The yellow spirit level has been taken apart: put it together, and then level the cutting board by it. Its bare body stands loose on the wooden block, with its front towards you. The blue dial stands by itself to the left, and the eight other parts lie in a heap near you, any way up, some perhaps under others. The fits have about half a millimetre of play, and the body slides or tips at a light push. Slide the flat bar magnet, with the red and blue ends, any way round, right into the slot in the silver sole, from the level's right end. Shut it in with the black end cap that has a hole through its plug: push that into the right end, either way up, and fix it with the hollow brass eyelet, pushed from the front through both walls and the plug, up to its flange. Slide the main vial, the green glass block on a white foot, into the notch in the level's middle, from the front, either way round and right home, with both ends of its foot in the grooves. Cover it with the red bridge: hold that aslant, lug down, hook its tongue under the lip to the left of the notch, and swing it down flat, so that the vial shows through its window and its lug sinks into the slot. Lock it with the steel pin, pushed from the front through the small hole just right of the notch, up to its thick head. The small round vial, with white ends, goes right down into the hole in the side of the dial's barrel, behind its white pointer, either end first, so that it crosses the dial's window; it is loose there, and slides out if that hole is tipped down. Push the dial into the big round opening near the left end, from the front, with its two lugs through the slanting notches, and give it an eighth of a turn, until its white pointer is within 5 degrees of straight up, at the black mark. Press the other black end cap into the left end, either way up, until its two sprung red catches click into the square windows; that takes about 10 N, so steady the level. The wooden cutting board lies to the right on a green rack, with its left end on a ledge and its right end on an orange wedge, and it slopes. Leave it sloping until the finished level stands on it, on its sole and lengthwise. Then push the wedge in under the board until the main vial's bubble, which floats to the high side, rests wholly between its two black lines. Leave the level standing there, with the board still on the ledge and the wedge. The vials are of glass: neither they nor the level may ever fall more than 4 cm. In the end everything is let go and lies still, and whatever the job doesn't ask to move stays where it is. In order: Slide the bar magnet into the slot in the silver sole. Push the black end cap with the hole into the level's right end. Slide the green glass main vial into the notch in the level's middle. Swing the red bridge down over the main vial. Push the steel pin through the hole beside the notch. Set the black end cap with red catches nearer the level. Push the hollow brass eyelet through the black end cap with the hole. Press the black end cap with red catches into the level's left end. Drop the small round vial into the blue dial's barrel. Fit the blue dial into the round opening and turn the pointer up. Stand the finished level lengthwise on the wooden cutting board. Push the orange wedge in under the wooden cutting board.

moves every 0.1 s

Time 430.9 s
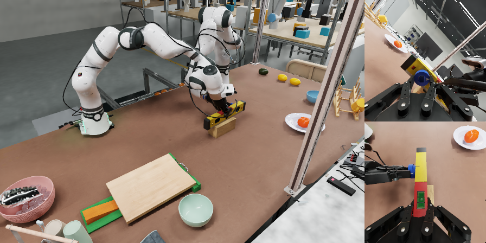C533 R565689552533590529565500424033e441576556 L578686573564501423446429454048e555570653

R501500497 L501499501
R501500497
R501500497
R501500497
R501500497
R501500497
R501500497
R501500497 L501499500500501500490
R501500497 L501499500501502501490
R501500497 L501499500502502501490
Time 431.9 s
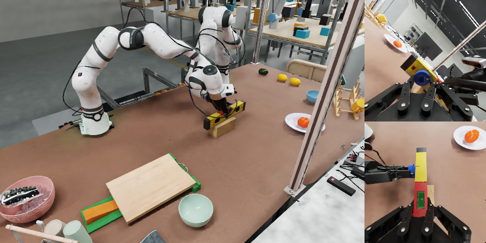C533 R565689552533590529565500424033e441576556 L578686573563501422445429455048e555570653

R501500497 L501499500502503502490
R501500497 L500499500502503502490
R501500497 L501500499502502502490
R501500497 L502500498
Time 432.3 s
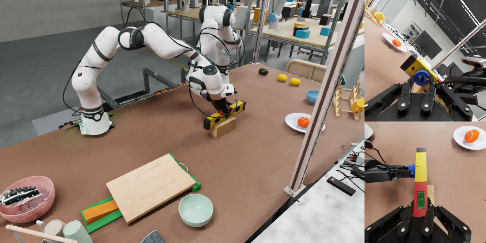C533 R565689552533590529565501424033e441576556 L578686573561502421445430455048e556569653

R501500497 L503500496
R501500497 L504500495
R501500497 L505500494
R501500497 L505500493
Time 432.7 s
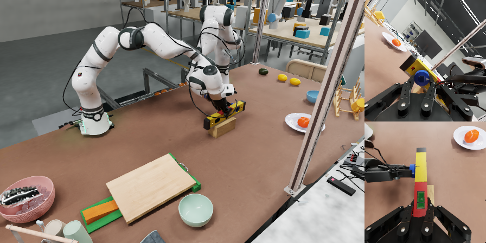C533 R565689552533590529565501424033e441576556 L579686573561503421445429455048e557568653

R501500497 L505500494
R501500497 L505500494
R501500497 L504500495
R501500497 L503500496
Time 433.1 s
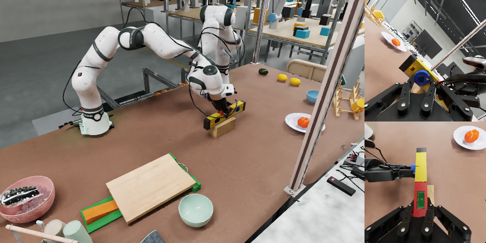C533 R565689552533590529565501424033e441576556 L580686572560503420445429455048e558568653

R501500497 L503500496
R501500497 L503500496
R501500497 L502500497
R501500497 L502500497
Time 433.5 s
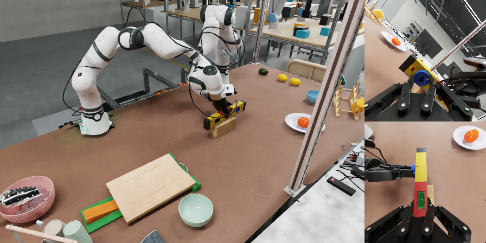C533 R565689552533590529565501424033e441576556 L580686571560504420446429455048e558568654

R501500498 L502500498
hold
hold
hold
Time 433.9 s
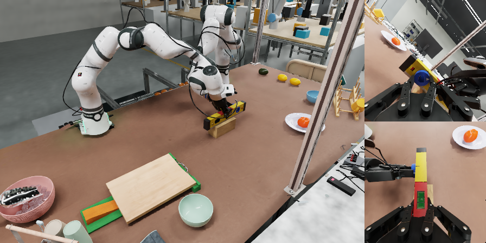C533 R565689551533590529565501424033e441576556 L580686571560504420446429455048e558568654

hold
hold
hold
hold
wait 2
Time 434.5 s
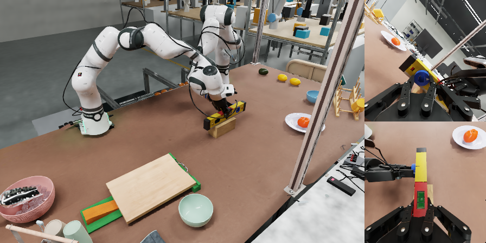C533 R565689551533590529565501424033e441576556 L580686571560504420446429455048e558568654

hold
L502500500
L502500499
L502500497
L502500497500500500490
L502500497
L501500497499500502490
L501500497498500503490
L501500497496500505490
L501500497494500507490
L501500497491500511490
L500500497489501513490
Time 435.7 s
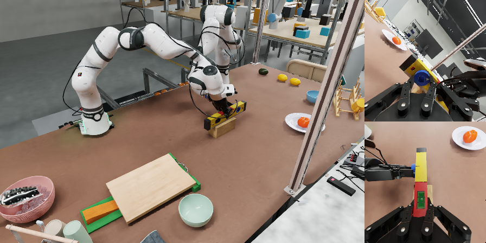C533 R566689551533590528565500424033e441576556 L581686571561504421449426457048e558568654

L500500498486501516490
L500500498483501519490
L500500498482501520490
L500500498481501520490
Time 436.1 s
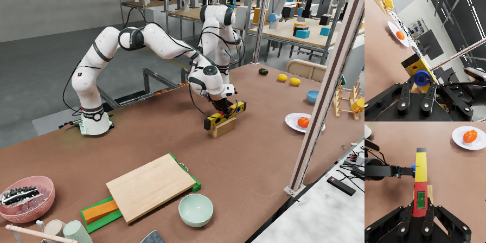C533 R566689551533590528565500424033e441576556 L580686571560504420462414467048e558568653

L500500498481501520490
L500500498481501520490
L500500498481501520490
L500500499481502520490
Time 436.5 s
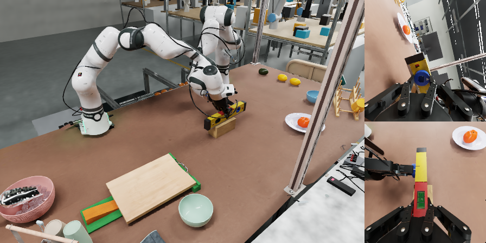C533 R566689551533590528565500424033e441576556 L580686571560502420479404481048e558569653

L499500499481502519490
L499500499482502519490
L499500499485502515490
L499500498488501512490
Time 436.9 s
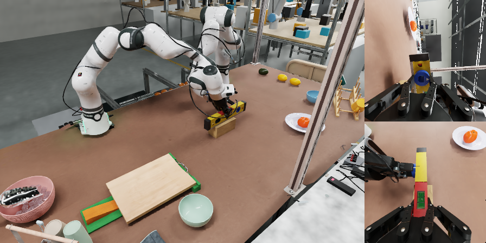C533 R566689551533590528565500424033e441576556 L580686571560500420494400495048e558569652

L499500498491501508490
L499500498494501506490
L499500498495501504490
L499500498496501503490
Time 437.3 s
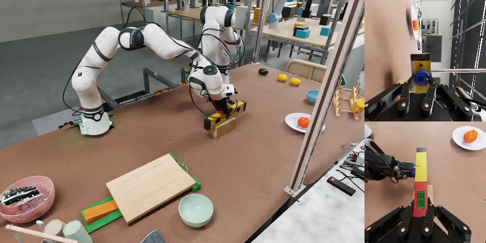C533 R566689552533590528565500424033e441576556 L580686571560500420498400498048e558570652

L499500498496501503490
L499500498497501502490
L499500498498501501490
hold
